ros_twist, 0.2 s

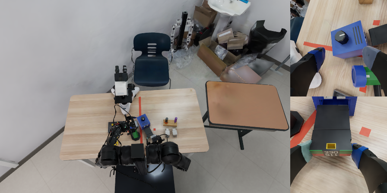R 225 -73 29, 82 36 -45, 40 -92 -1, 54. L 305 30 168, 49 -69 -54, -85 -26 -45, 56. Camera -182 -38 1380, 51 0 -86, -4 -100 -2

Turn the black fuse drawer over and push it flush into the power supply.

right_twist: {linear: {x: 0.005, y: -0.002, z: -0.001}, angular: {x: 0.00, y: 0.00, z: 0.00}}
right_gripper: {position: 0.013}
left_twist: {linear: {x: 0.059, y: -0.022, z: -0.032}, angular: {x: -0.06, y: 0.65, z: 0.22}}
left_gripper: {position: 0.056}
